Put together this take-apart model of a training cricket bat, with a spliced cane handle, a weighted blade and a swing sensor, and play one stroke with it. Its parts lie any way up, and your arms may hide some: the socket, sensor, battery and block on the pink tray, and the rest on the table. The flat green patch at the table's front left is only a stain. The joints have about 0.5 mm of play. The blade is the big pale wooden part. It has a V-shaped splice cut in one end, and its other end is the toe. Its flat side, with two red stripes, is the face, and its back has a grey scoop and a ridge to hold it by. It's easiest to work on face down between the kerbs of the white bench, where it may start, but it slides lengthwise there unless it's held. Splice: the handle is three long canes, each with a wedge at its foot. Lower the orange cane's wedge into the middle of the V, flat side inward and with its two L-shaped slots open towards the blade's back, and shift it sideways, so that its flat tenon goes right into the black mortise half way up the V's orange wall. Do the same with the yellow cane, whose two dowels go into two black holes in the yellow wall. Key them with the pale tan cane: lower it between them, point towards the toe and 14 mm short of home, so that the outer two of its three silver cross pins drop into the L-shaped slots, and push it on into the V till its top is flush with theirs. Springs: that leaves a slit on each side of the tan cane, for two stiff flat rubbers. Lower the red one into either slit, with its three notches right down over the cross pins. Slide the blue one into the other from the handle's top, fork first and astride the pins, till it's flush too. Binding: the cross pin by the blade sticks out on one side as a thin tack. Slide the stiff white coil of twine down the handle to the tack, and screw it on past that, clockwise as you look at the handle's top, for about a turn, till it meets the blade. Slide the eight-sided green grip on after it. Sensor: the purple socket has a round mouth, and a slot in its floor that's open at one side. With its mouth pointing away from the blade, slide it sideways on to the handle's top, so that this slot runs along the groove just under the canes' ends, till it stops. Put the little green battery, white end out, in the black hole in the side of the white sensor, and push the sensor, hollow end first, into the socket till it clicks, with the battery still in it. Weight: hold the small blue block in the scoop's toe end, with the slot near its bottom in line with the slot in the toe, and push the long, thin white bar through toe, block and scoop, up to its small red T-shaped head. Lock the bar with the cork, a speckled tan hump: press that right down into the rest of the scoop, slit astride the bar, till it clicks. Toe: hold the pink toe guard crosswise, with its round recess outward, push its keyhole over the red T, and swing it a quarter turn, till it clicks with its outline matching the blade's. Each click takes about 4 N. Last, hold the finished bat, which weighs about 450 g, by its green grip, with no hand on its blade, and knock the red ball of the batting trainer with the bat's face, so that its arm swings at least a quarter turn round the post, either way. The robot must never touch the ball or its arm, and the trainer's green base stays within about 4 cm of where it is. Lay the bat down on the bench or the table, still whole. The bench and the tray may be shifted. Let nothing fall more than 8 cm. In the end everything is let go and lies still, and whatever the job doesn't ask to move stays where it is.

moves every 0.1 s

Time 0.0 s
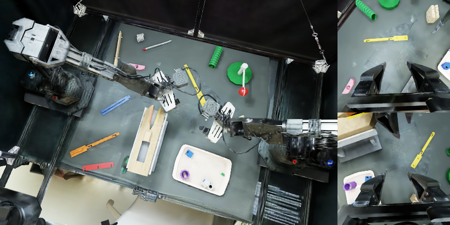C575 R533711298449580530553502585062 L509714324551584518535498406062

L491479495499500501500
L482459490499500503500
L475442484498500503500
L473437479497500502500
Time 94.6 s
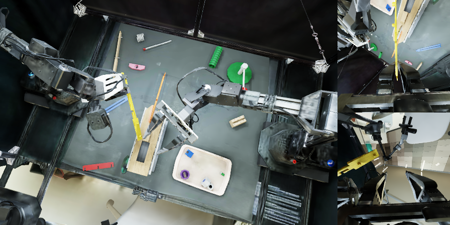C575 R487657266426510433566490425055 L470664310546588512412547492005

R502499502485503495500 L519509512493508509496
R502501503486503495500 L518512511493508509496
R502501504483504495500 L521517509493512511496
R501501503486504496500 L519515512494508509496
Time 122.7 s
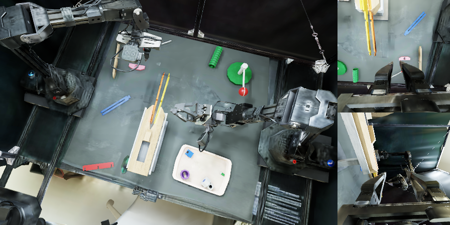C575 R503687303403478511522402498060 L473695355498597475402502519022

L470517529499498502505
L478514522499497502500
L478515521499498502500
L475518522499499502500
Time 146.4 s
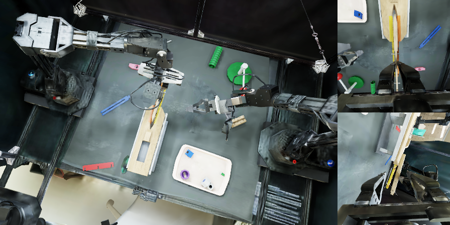C575 R518699305407536489469410469060 L493697324495598480404501527005

L498507493497500501496
L499507494497500501496
L499507494497500501496
L499506495497501501496
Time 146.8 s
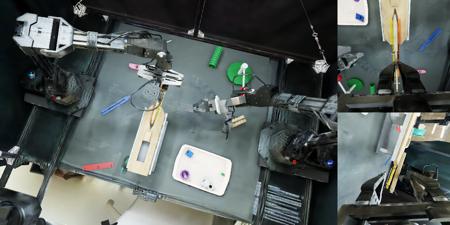C575 R518699305407536489469410469060 L492698322495597477404501527005

L499507496497501501496
L500508498497500502496
L500508500498500502496
L500510501498500502496
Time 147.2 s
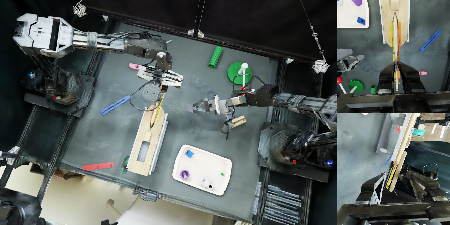C575 R518699305407536489469410469060 L492698321495596474404502528005

L500511501498500502496
L500510502
L500510503
L500509503
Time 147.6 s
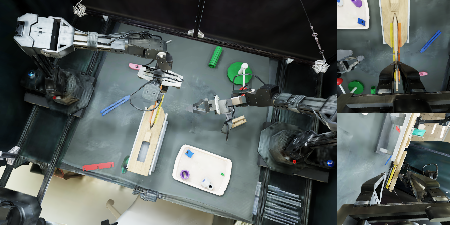C575 R518699305407536489469410469060 L492699320495596473404502528005

L500509503
L499509503
L499509503
L500508503
L500508503
L500508503
L500508503
L500508503
L500508503
L500506503
L500504501
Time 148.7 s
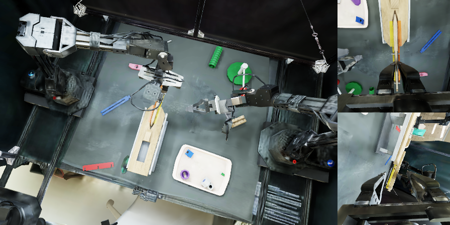C575 R518699305407536489469410469060 L492700321493596473404501527005

hold
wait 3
L500502500
L500503500
L500503500499500500496
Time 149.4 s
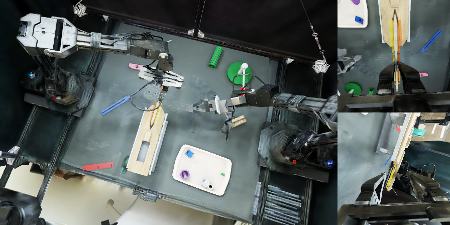C575 R518699305407536489469410469060 L492701321493596473404501527005

L500503501
L500504501
L500504501
L500505501499500500496
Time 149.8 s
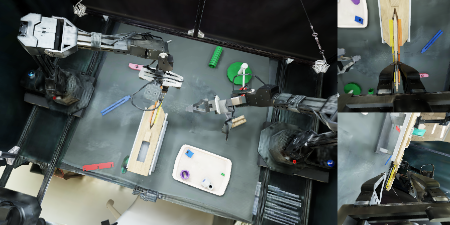C575 R518699305407536489469410469060 L492703321493596471404501527005

L500505501
L500500500
L500500500
hold
hold
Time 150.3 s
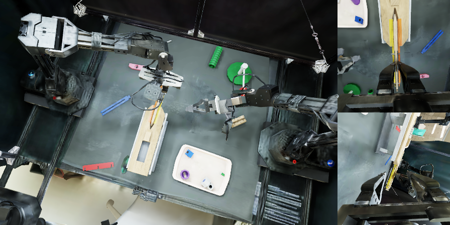C575 R518699305407536489469410469060 L492703321493595471404502527005

L500499500500500500514
L500498500500500500506
L500497500
L501496500
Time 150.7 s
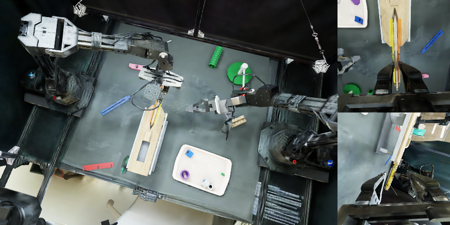C575 R518699305407536489469410469060 L492703321493595471404501527011

L502490502
L502485504
L507488518
L512492532
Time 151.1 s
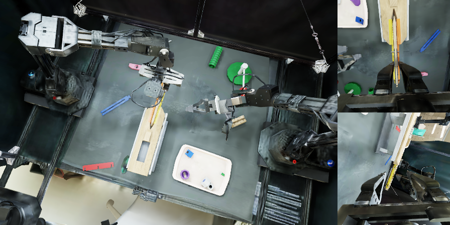C575 R518699305407536489469410469060 L493700324492595471404501528011

L510495527
L510497530
L512498532
L510498525
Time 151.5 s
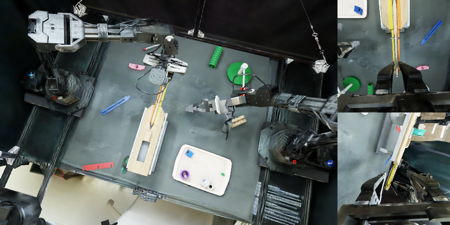C575 R518699305407536489469410469060 L496701335493595470404501527011

L510498531501499499495
L511498532502500499495
L510498525
L509499526501499499496
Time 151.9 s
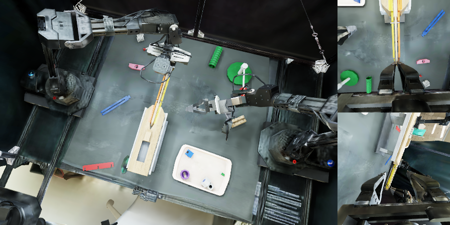C575 R518699305407536489469410469060 L499702345493596471404501527000

L509500523
L508500522
L506503515
L504506508
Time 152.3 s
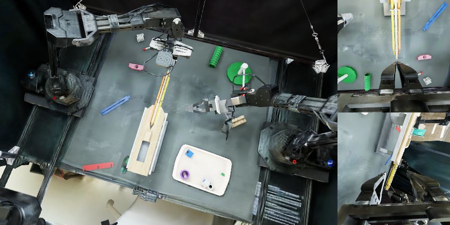C575 R518699305407536489469410469060 L501703350493595471404501527000

L503505504
L502505502
L500507501
L500507501
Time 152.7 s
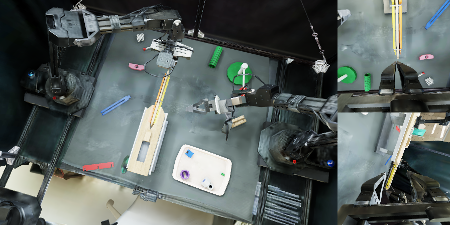C575 R518699305407536489469410469060 L502706351493596471404501527000

L500505501
L500505501
L500506501
L499504501
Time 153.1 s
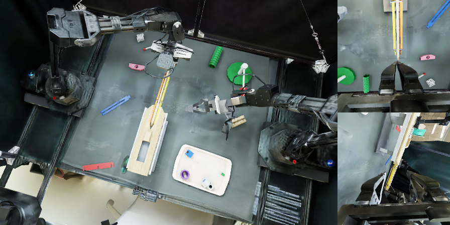C575 R518699305407536489469410469060 L502708351493596471404501527000

hold
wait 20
L500499497
L499499494
L498500493
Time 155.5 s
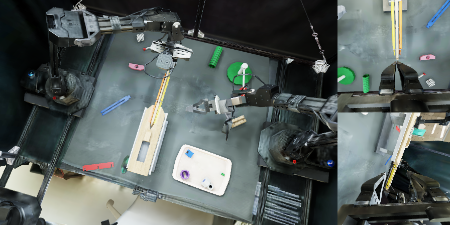C575 R518699305407536489469410469060 L501708351494596472404502527000

L498500492
L498500489
L498500489
L498500488
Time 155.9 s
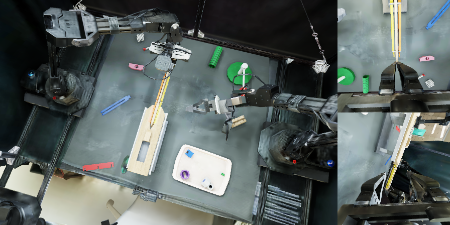C575 R518699305407536489469410469060 L500708349494596472404502526000

L498501489
L499501489
L499501489
L499501490
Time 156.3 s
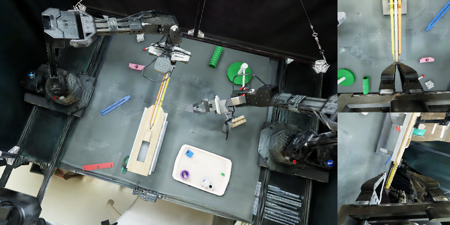C575 R518699305407536489469410469060 L500708348494596472404502526000

L499501490
L499501491
L500500493
L500501494
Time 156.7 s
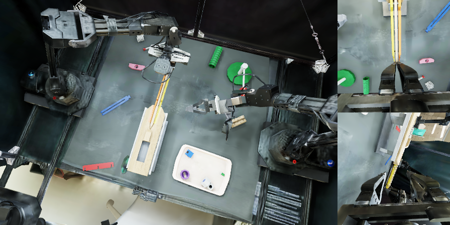C575 R518699305407536489469410469060 L499708347494596472404502526000

L500501494
L500500494
L500501494
L500501494
L500501494
L500501494
L500501494
L500501495
L501500496
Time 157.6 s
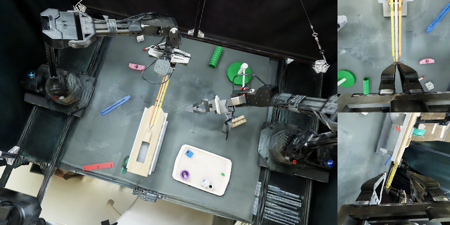C575 R518699305407536489469410469060 L499708346494596472404502526000

L501500497
L500500498
L500500498
L500501498
L500501498
L500501498
L500500498
L500500498
L500500498
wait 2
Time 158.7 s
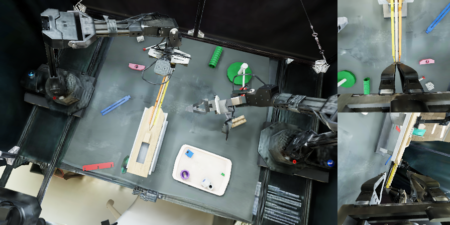C575 R518699305407536489469410469060 L499708345494596472404502527000

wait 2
L502492503
L505483505500501500500
L505470506
L503463506501501499500
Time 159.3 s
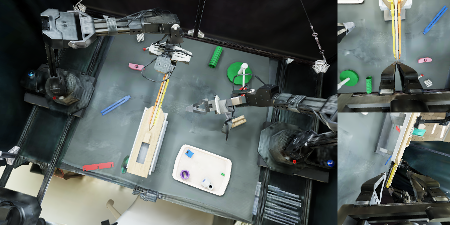C575 R518699305407536489469410469060 L500702345492595471404501528000

L494466496502504498514
L487470485503507497508
L482475477503509497505
L478484473502511498500
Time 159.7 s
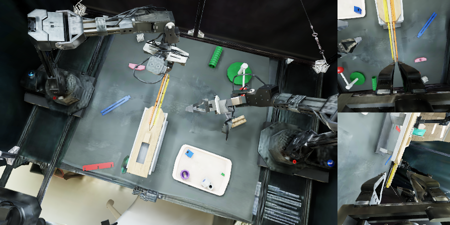C575 R518699305407536489469410469060 L494691337492596474408503538007

L476490473503511498505
L476493473503511497505
L484496482502508498500
L484498482502507498508
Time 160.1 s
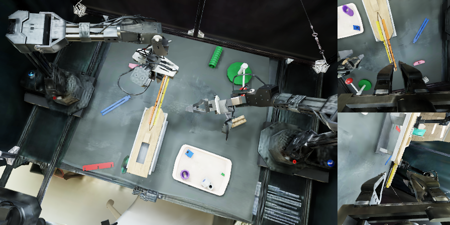C575 R518699305407536489469410469060 L487689328492597477412504548013

L481501479503508498508
L478501473503511498505
L484501480502509498500
L484503482502508499507
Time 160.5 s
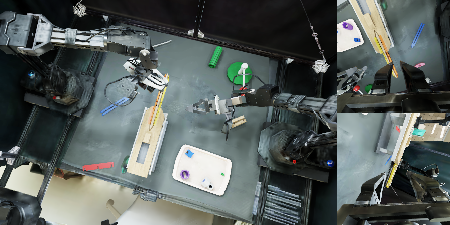C575 R518699305407536489469410469060 L480688319492598480418505558021

L482506479503509499507
L479506473503511498500
L485505480503508498500
L485507481503507498508
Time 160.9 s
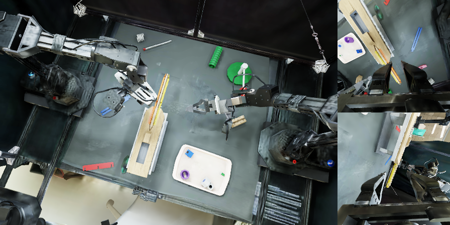C575 R518699305407536489469410469060 L473688310492598483426506567027

L483510479503508499508
L479511473503510499500
L486509481502507499500
L486510481502507498507
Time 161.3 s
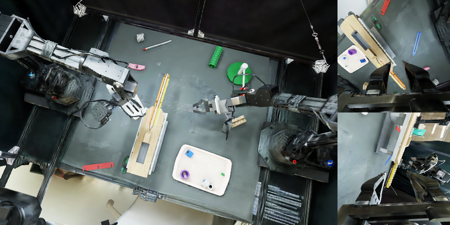C575 R518699305407536489469410469060 L466690301493599486435506575034

L484513479503507498507
L480515473503509498500
L486512480503507499500
L488513481503507499500
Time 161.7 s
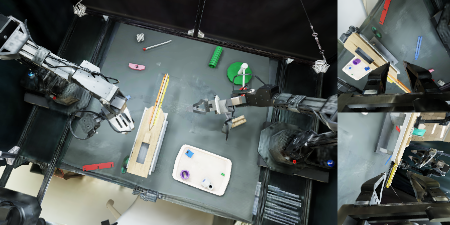C575 R518699305407536489469410469060 L459694292494599489443506582039

L486516479503508499500
L481519473503510499500
L487515481503507499500
L488517482503506499500
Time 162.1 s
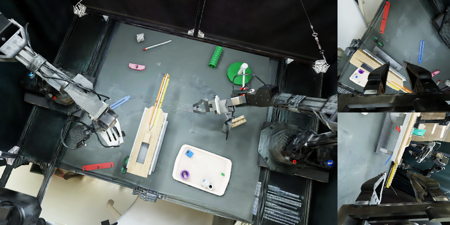C575 R518699305407536489469410469060 L452697283495599491452505588039

L487520480503507498500
L483524474504509498500
L488520481503507500500
L489522482503507500500
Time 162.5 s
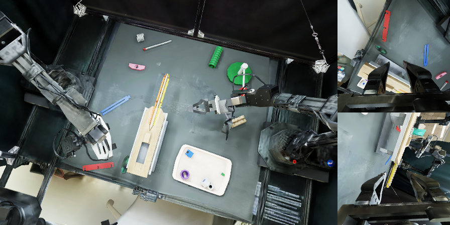C575 R518699305407536489469410469060 L446702275496600493462505592039

L488525480504507499500
L483528475504509499500
L487522482504507499500
L489524483504506499500
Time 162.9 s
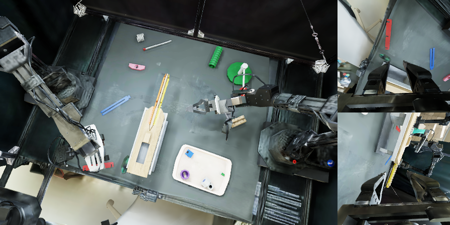C575 R518699305407536489469410469060 L440708267498600496471503596039

L490528481504506499500
L487530479504508499500
L490526483503506499500
L494523488503504499500
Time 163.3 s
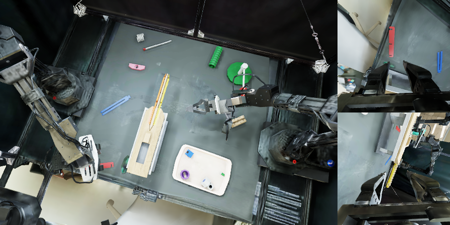C575 R518699305407536489469410469060 L435715259499600498479502598039

L497522491502503499500
L497521492502503499500
L499516496502502499500
L500516499503501500500
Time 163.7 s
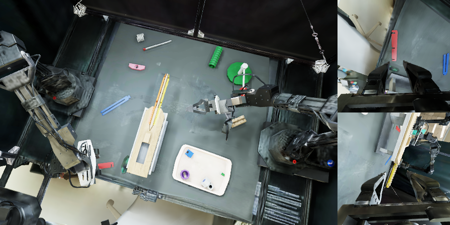C575 R518699305407536489469410469060 L433719256500600498483502598039

L502518500
L503516501
L503515502
L503515503502500500500
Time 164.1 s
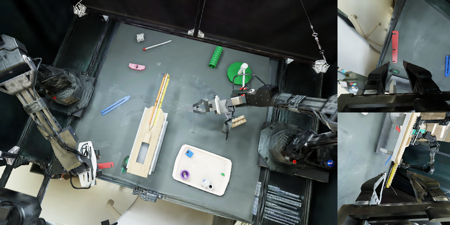C575 R518699305407536489469410469060 L432722255500600499483501599039

L503515503
L503515504
L504516504
L504515503
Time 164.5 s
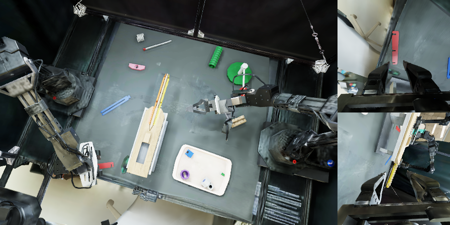C575 R518699305407536489469410469060 L432725255500600499483501599039

L504512503
L503510504
L504508504
L503508504
L503508504
L503508504
L503508504
L503508504
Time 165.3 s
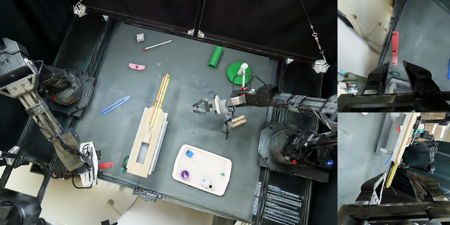C575 R518699305407536489469410469060 L432726255500600499483501599039

L503508504
L503506503
L503503503
L503501502
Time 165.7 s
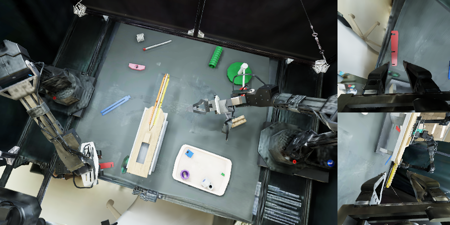C575 R518699305407536489469410469060 L432727256500600500483500599039

L502501501
L502501501
L502501501
L503501502
L503501501
L502501501
L502501501
L502500501
L502500501
L502500501
L502500501
L502500501
L502500501
L501504498500502500500
L500508495500503500500
L500506495
L500505494
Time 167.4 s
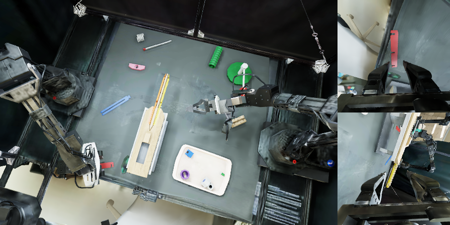C575 R518699305407536489469410469060 L433730256499600501484499599039

L500506495499502500500
L499507494499503500500
L499506495
L499505496
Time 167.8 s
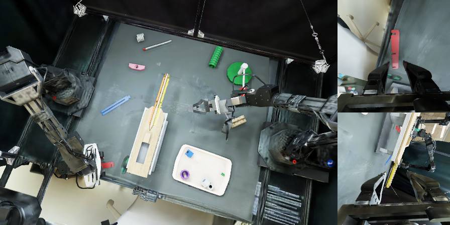C575 R518699305407536489469410469060 L433732255499600501486499599039

L499504497
L498503498
L498503498
L498504499
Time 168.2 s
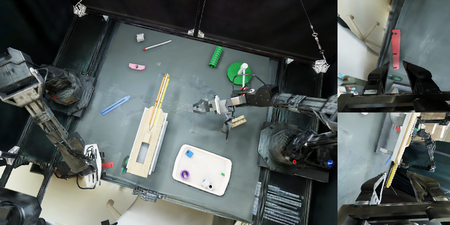C575 R518699305407536489469410469060 L433733255500600500486500599039

L498503499
L498502500
L498501499
L498501499
L498500499
L498500499
L498500499
L498500499
L498500499
L498500499
L498500499
L498500499
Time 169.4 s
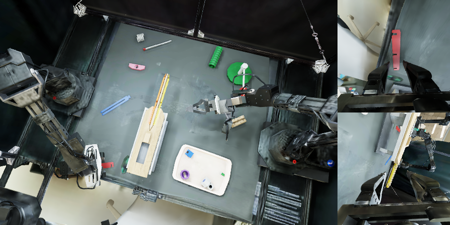C575 R518699305407536489469410469060 L433733255499600500487500599039

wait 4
L499501500
L500502500
L500503501
L500504501
L500504500
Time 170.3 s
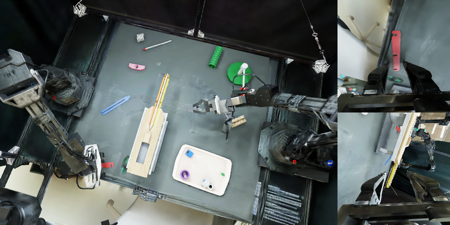C575 R518699305407536489469410469060 L433734254499600500487500599039

L500503500
L500503501
L500500500
L500500500
L500499500
L500498501
L500497501
L500497501
L501498500
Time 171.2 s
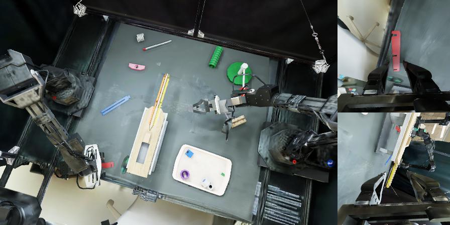C575 R518699305407536489469410469060 L433734255499600500487500599039

L501500500
hold
L501501500
L500502500
L501502500
L500500500
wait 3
L500500500500500500461
L500500500500500500461
L500500500500500500475
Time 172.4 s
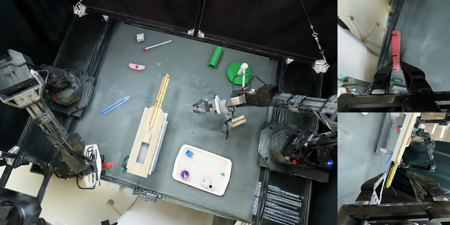C575 R518699305407536489469410469060 L433734254499600500487500599020

L500500500500500500481
L500500500500500500481
L500500500500500500481
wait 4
R513505505493505499500 L500492500
R525511509487510498500 L500483500
R526506517483514499500 L499469499
